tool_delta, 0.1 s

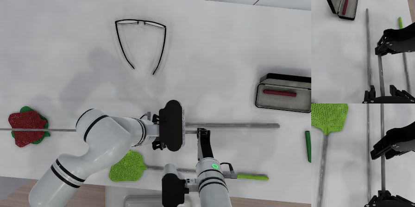R 102 768 -120, 0 91 41, 1 -41 91, 8. L 9 772 -118, 34 93 -15, 0 -15 -99, 39. Camera 860, -2 100 -5, 100 2 0

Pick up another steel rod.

R500500500500500500492 L500500500500500500496
